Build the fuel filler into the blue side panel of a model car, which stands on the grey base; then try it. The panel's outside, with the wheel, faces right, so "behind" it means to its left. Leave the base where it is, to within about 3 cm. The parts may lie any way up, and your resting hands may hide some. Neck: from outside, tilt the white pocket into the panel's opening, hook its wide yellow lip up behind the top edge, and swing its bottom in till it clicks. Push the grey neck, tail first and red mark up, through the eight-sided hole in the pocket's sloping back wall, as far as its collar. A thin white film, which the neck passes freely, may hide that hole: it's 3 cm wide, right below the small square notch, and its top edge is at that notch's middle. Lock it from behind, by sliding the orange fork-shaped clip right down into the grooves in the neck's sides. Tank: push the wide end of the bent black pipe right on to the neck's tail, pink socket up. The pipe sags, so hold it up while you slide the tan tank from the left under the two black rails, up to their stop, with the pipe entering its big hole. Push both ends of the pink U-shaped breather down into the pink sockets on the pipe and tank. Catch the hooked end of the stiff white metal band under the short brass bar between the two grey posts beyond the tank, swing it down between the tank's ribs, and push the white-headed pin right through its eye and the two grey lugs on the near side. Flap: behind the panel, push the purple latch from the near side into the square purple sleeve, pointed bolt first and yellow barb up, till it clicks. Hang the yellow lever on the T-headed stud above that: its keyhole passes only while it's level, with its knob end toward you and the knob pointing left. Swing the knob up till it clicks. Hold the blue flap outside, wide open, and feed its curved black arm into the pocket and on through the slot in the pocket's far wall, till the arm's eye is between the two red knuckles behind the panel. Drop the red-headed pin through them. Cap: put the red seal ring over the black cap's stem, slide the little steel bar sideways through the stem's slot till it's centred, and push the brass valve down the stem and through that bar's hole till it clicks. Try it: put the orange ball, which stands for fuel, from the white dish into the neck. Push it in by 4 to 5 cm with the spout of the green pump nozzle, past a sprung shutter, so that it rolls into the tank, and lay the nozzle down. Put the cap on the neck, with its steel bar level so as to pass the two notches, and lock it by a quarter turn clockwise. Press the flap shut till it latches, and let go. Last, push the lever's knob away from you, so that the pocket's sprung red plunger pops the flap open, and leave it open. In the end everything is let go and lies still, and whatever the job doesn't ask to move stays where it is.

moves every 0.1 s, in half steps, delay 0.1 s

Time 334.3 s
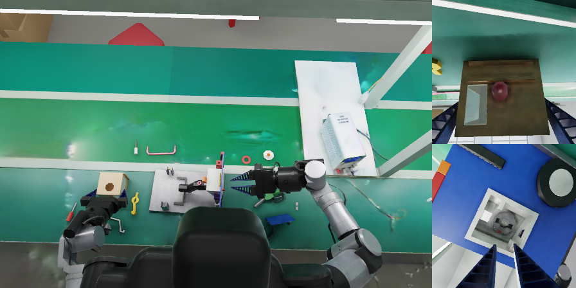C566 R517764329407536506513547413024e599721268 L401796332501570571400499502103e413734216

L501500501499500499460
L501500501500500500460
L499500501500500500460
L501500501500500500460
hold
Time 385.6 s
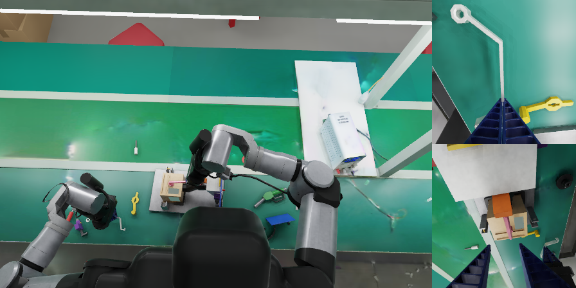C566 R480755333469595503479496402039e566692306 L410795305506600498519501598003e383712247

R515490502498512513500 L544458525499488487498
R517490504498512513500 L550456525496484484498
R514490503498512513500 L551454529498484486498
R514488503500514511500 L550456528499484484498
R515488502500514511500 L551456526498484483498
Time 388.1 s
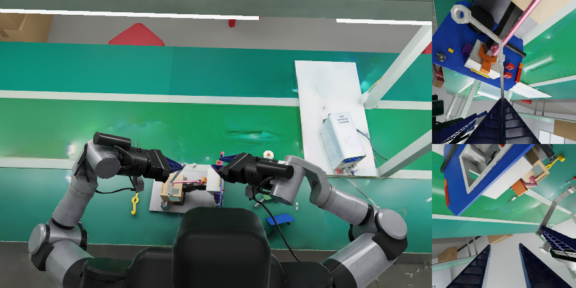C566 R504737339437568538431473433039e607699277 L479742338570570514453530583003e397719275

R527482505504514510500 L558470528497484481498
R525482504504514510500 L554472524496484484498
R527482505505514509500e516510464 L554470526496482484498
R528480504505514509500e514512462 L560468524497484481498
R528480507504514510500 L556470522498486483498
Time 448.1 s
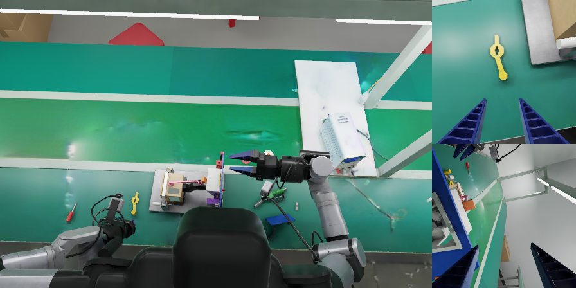C566 R514740339401511506490402520069e591728266 L421788302508587549598500482044e374681247

hold
hold
L502520511500500500487
L503540524500500500487
L501530518500498500492
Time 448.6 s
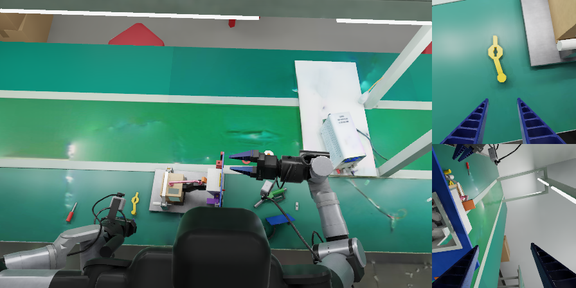C566 R514740339401511506490402520069e591728266 L422792304509587549598500482033e374685247

L499524517
L499530517
L499530517
L501524513
L502520511
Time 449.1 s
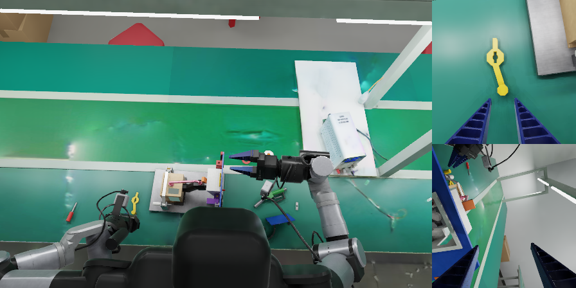C566 R514740339401511506490402520069e591728266 L423799308508587549598500483032e376693247

L501516510
L500510506
L500508506
L501510504
L500510506
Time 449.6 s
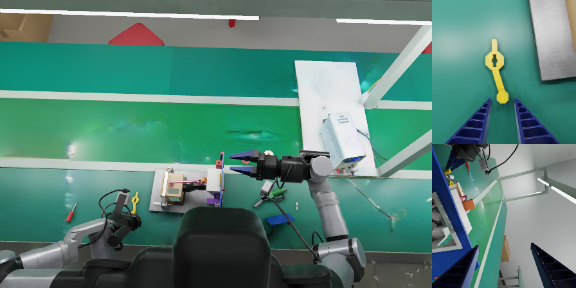C566 R514740339401511506490402520069e591728266 L423802310508587549598500483032e376697248

L500508506
L501508507
L501508504
L501504501500500500468
L500502500500500500468
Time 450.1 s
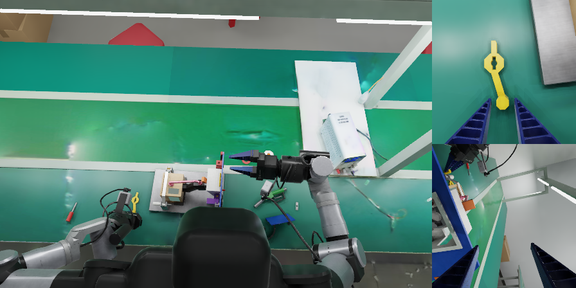C566 R514740339401511506490402520069e591728266 L423803311508587549598500483018e377699248

L500500500500500500482
L500500500500500500487
L500500500500500500487
L500500500500500500487
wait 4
R513508488513494496465 L500470500500500497490
R526518478527488491465 L501440501
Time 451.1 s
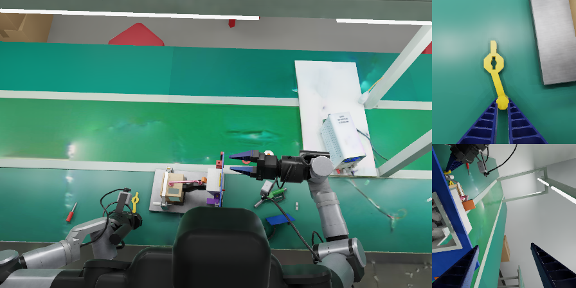C566 R515741338401512504489402515056e591728266 L423801311509587549599500483014e377696249

R525514488516494494479 L503456503
R522512491514494495500 L510456505499500490490
R528516483524490494500 L513440505498498483490
R525514488519492494500 L511446512499500487490
R523514487519492494500 L514450506498500486490
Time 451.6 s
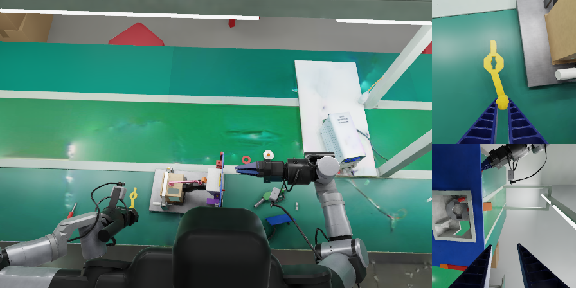C566 R521745334402517499483402495035e593727266 L425788312516586548598491483014e374681251

R526516484524490491500 L516436512499500482490
R525514488520492492500 L512446510499500484490
R525514485520492492500 L512446508498500486490
R528518483523490493500 L515438508497500481490
R525514485519492494500 L514446509499500484490
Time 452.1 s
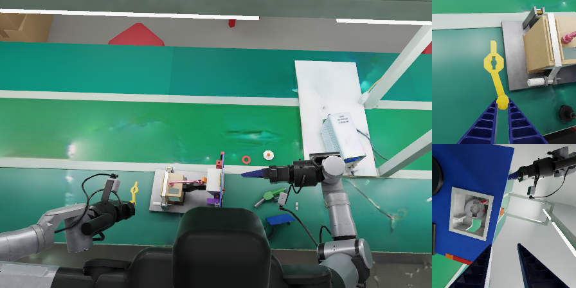C566 R527749330403525494478407471035e595725266 L429772315530583546595474484014e376663254

R523514487519492494500 L510446507498498486490
R528518483524490491500 L515436508497500481490
R525516485520492492500 L511446509499500484490
R525514485519492494500 L508448509501498486490
R528516483523490493500 L514436512498500483490
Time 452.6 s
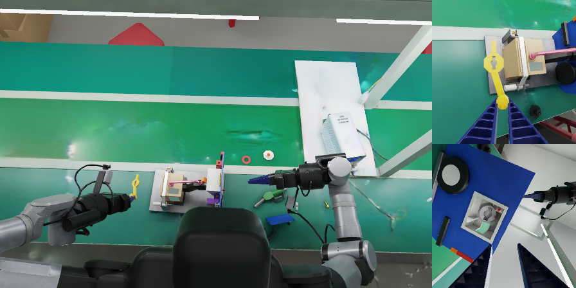C566 R533752326406532491476416452035e597724264 L433758316542579545590460485014e382646255

R525516485520492492500e522484488 L511444512498500486490
R523514484520492492500e525482488 L508448512498498486490
R524518478523490493500 L512438510498498480490
R522516483519492494500 L508446512499500484490
R525516483520490492500 L509446510498498486490
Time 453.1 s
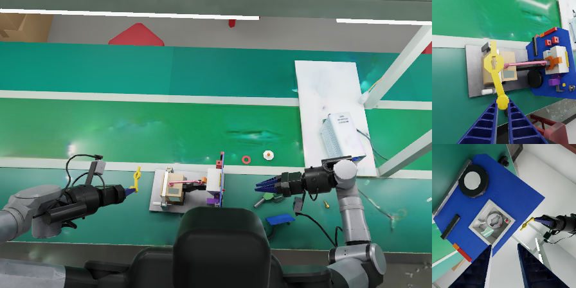C566 R539757322409540491476429434035e601721262 L436742319554572544583446487014e389636254

R529518481527488491500 L517436509498498480490
R522512485519492494500 L511452509501500486490
R525514483521492494500e521482484 L515462505499498484490
R532520479530488491500e525480477 L528456501497498476490
R535526470530486489500 L537468496495498474490
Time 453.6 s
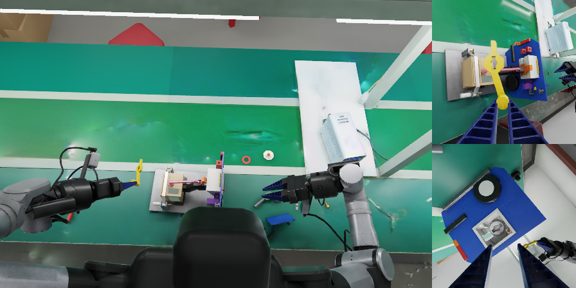C566 R546761317412548493479449417035e605719257 L442729320566562543572431489015e391633253

R532524473530486489500 L543484491497498473490
R535520476532486490500 L553504478497498470490
R536520478533486489500 L559518473496498471490
R534520477529488490500 L559530470494500473490
R529518481527490491500 L555534471495500474490
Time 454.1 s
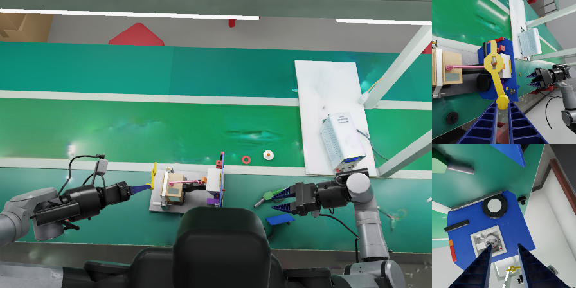C566 R555766311418557497488477403035e608717250 L456731315579545542553415491015e384644253

R523514487520492492500e512486478 L541530476495498480490
R523512484519492494500e512486478 L543530476495498480490
R525516480523490493500 L549534474497498479490
R522514483520492492500 L541530476497498481490
R522512485520492492500 L539530478495498480490
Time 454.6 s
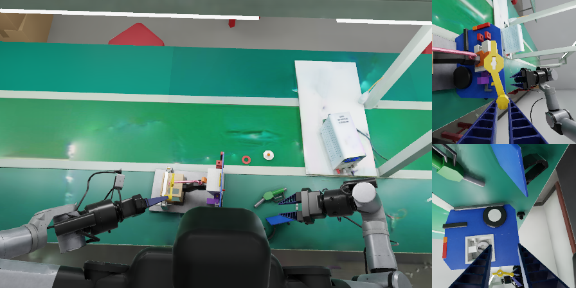C566 R561770307422563503495498400035e610715243 L468738309585530542536407494015e376665254

R528516483524490491500 L545536475497498479490
R525514485520492492500 L539532478497498481490
R523514484519492494500 L539534478495498483490
R526516484524490494500 L548538475497498479490
R522514485520492495500 L539532478497498481490
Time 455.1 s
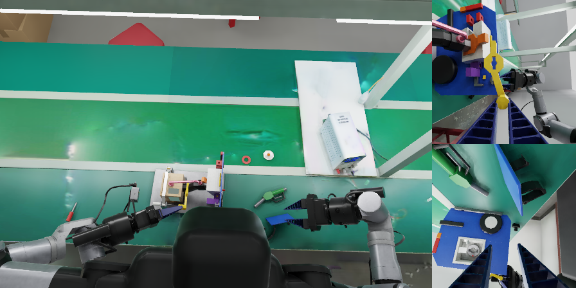C566 R567774303426566509505520402035e611714236 L480747303589514543517402497015e375687252

R522512485520492492500 L539530480496498484490
R523512484523490493500 L542528481498500483490
R522512485519492494500 L539526480496500484490
R513508493510498496500 L522516491498498491490
R510506493509498498500 L520508495499500496490
